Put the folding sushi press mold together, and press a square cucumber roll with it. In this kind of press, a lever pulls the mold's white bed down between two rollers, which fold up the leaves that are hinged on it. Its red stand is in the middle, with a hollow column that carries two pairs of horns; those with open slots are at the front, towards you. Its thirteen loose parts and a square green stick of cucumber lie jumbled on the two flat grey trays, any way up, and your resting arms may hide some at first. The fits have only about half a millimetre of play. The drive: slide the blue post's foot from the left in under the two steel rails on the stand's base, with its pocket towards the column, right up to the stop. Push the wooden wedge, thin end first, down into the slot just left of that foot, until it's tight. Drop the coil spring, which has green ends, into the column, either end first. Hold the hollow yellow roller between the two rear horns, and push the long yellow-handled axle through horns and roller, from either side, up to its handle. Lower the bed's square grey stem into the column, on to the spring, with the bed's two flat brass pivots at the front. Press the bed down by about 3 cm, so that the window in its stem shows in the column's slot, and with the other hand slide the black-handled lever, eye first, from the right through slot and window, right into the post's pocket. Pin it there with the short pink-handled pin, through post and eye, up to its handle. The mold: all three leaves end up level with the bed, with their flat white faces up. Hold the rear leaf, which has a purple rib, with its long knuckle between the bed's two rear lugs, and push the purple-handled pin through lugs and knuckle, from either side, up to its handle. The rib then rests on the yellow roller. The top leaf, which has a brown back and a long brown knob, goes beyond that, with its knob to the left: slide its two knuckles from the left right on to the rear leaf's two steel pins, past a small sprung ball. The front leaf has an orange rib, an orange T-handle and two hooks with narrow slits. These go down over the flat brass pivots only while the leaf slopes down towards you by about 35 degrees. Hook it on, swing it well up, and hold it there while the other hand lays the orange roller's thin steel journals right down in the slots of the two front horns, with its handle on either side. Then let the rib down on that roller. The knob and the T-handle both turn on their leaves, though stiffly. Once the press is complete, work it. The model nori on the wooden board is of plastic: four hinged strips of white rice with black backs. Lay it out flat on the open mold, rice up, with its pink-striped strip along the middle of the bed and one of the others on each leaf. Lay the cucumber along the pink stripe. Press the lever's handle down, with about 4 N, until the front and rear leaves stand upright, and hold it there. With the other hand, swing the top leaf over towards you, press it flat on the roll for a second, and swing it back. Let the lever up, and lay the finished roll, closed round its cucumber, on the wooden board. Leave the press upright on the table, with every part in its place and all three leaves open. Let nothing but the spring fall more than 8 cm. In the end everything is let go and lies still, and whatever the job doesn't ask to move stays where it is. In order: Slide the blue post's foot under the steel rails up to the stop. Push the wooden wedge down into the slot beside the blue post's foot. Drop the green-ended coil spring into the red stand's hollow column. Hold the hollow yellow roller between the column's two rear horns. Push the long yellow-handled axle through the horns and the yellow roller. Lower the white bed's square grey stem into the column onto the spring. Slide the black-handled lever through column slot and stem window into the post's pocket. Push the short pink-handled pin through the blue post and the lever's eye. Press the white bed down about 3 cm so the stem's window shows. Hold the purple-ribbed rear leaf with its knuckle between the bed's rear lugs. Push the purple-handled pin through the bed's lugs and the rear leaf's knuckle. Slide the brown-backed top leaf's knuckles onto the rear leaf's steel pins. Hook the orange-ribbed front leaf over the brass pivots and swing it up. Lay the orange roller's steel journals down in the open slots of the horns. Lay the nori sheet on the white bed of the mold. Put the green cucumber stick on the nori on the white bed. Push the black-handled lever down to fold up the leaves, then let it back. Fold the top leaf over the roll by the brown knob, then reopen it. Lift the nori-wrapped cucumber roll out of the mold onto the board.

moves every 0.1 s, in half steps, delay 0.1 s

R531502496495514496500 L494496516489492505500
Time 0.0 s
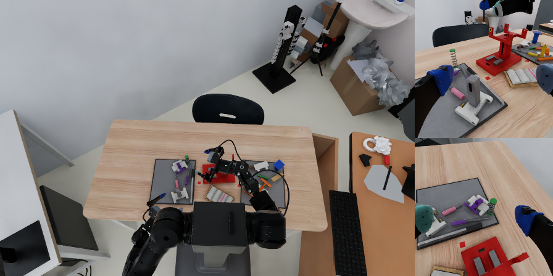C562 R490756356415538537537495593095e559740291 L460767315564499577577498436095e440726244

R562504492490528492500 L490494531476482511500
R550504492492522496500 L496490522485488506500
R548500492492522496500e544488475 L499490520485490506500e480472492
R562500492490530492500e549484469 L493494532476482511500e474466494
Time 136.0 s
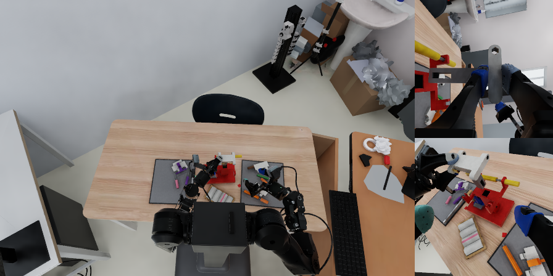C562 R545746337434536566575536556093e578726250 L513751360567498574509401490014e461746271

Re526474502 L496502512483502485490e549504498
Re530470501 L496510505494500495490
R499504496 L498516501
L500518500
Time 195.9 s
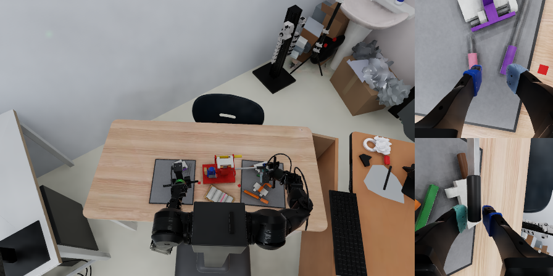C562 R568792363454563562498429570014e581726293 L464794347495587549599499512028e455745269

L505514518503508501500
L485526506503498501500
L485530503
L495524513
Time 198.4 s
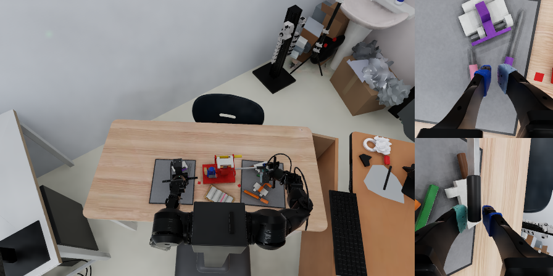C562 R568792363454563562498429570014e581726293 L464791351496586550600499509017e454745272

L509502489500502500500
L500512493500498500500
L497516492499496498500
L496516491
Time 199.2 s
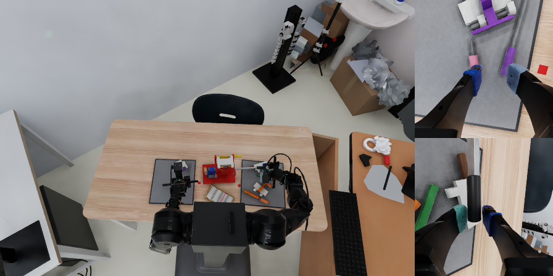C562 R568792363454563562498429570014e581726293 L464793347495586550599499511028e454745269

L502504499
L502504499
L502504499
L502504499
hold
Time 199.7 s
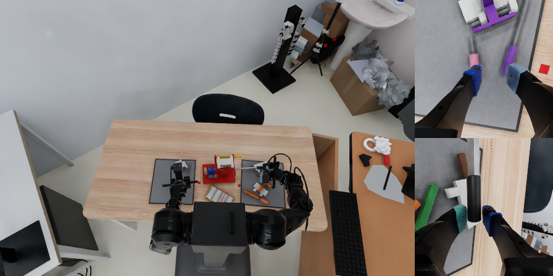C562 R568792363454563562498429570014e581726293 L464794347495587550599499511028e454745269

hold
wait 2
L511502512500504500500
L520506523500506500500
L507514522503500501500
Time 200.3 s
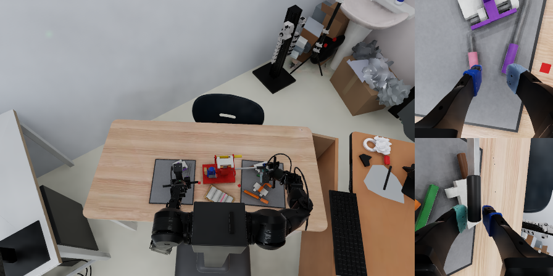C562 R568792363454563562498429570014e581726293 L465795347496587549599499511028e455745269

L489520515503492501500
L487526509500494500500
L495520518
L500514517
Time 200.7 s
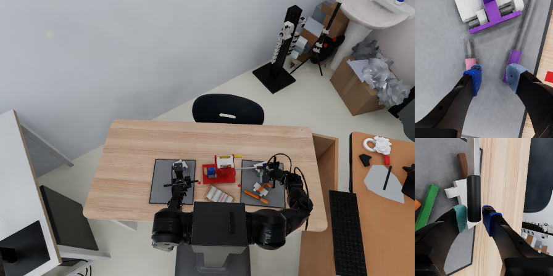C562 R568792363454563562498429570014e581726293 L464800349494587549599499513028e457746272

L500512514
L500504510500500500472
L500498507500500500472
L499482506501500502485
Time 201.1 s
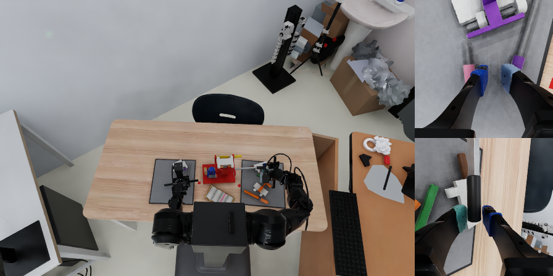C562 R568792363454563562498429570014e581726293 L464802351494587549599499514007e457746273

L495468503
L497446507
L496434505
L498456504
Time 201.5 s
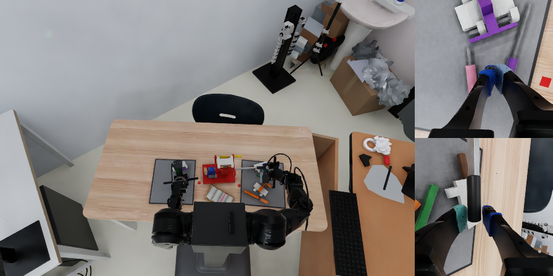C562 R568792363454563562498429570014e581726293 L464795352495587549599498514000e456746274

L498482504
L497496499
L497498499
hold
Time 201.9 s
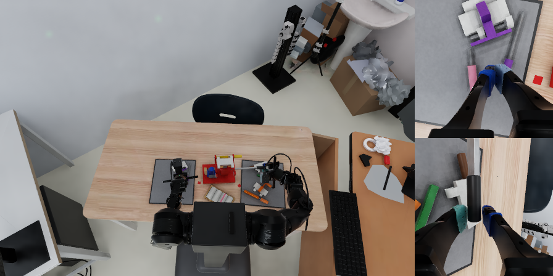C562 R568792363454563562498429570014e581726293 L464792352495587550599498513000e455745273

hold
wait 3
R508500502 L509494489500506500529
R514500503 L516490482500508500529
R517502503 L519490482500508500520
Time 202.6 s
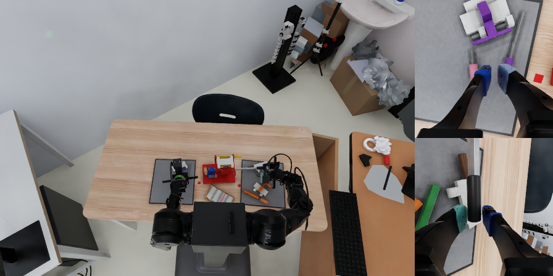C562 R569792362453563562498429571014e581726293 L464791351495587550599499512017e455745272

R499498506 L509502489
R491498504 L500510493500500500500
R488500501 L495514493
R487500499500500500490 L495516493499498498500
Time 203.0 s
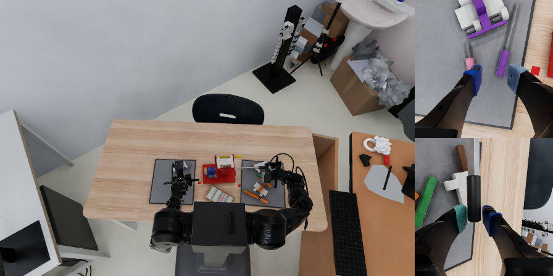C562 R570792363454563563498429570014e581726294 L465791349496586550600499510028e454745270

R489502498 L494516492
R491500497 L494516492499496498500
R494500499 L497514495
L501508497
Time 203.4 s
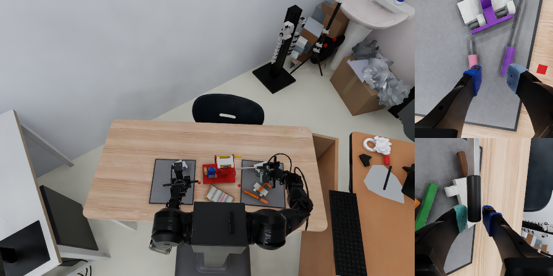C562 R569792363454563563498429570014e582726293 L464793347495586550599499511028e454745269

L502504499
hold
hold
hold
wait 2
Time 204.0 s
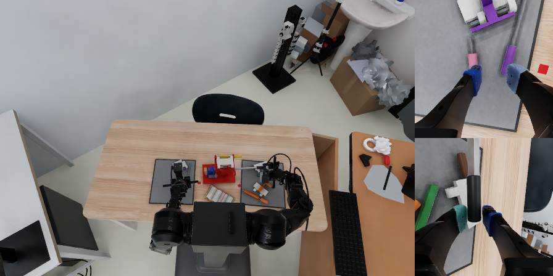C562 R568792363454563562498429570014e582726293 L464794347495587550599499512028e455745269

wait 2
L510502510500504500500
L519506524500506500500
L505516518500500500500
L488522511503492501500
L486526507500494500500
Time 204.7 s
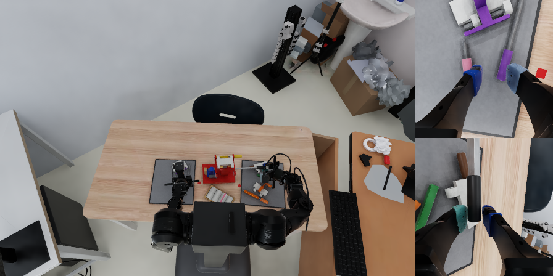C562 R568792363454563562498429570014e582726293 L465797349496587549599499511028e456745271

L494522516
L499514520
L500510517
L500504510501500502472
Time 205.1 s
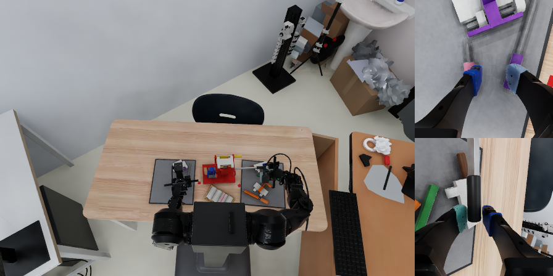C562 R568792363454563562498429570014e582726293 L464802350495587549599499513028e457746273

L501498509503500501472
L500482507503500501485
L495468503
L496446505
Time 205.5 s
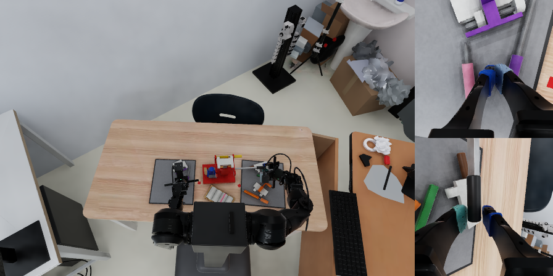C562 R568792363454563562498429570014e582726293 L464801351495587549599498514000e457746273

L493434505
L498456504
L498480504
hold
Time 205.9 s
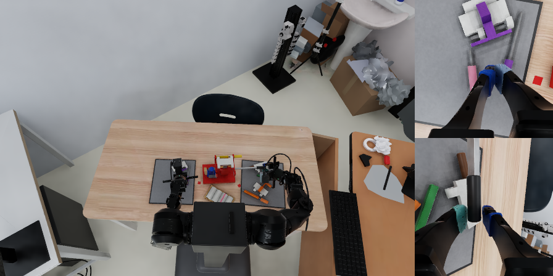C562 R568792363454563562498429570014e582726293 L464792352495586550599498514000e455745273

hold
L497498502
L497498502
hold
hold
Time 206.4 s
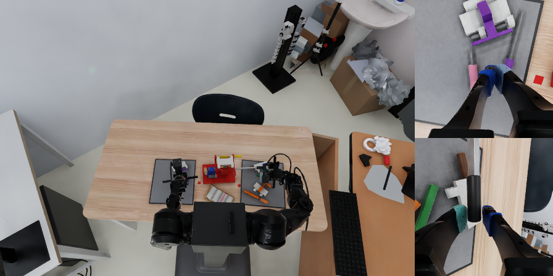C562 R568792363454563562498429570014e582726293 L464792352495587550599498514000e455745273

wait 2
L510492490501504502529
L519488482500508500529
L523492480499508498520
L507504485
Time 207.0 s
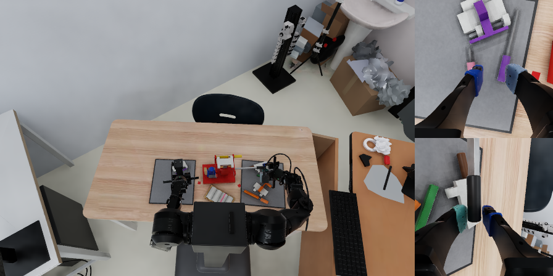C562 R568792363454563562498429570014e582726293 L465790350496586550599499511027e455745272

L499512488500500500500
L495518489
L496518491497498499500
L496518491497496499500
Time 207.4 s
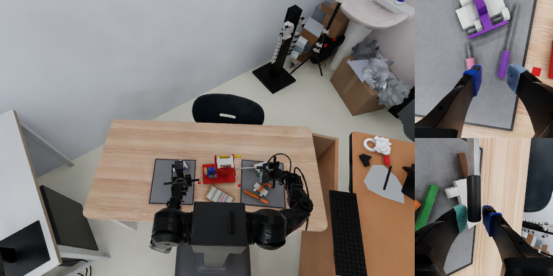C562 R568792363454563562498429570014e582726293 L465791349495586551599499511028e454745270

L494518492
L499516491
L500510493
L502506496
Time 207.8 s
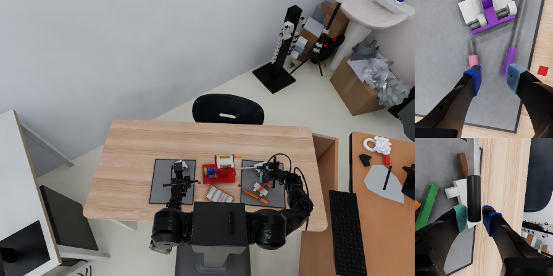C562 R568792363454563562498429570014e582726293 L464793348494586550599500512028e455745269

L502504496
L502504496
L502504496
L501504497
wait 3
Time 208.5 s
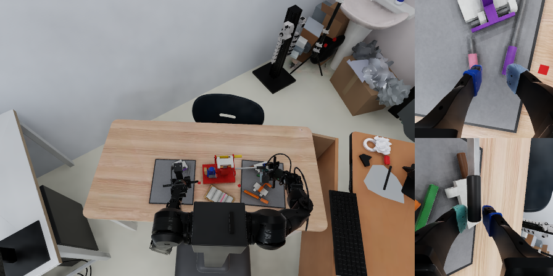C562 R568792363454563562498429570014e582726293 L464794347495586550599499512028e455745269

hold
L510502510500504500500
L519506524500508500500
L504516519500502500500
L486522512502494499500
L486526507
